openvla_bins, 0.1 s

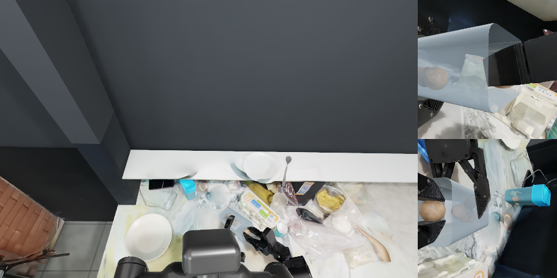R 206 502 1131, -56 -9 82, 73 -53 44, 27. L 146 470 1210, 44 -58 69, 27 81 52, 66. Camera 1303, 3 -65 -76

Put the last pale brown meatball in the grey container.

126 128 129 128 128 128 50 128 128 128 128 128 128 62
